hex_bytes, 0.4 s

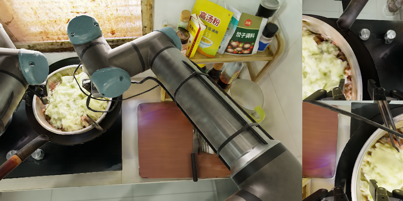R -150 654 352, 0 100 0, -99 0 -10, 46. L -403 659 325, 2 98 -21, -99 0 -11, 46. Camera 911, 0 90 45, 100 0 0

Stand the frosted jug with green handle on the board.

80D7FB6EA80080080079784C7FF6D68008008007AC
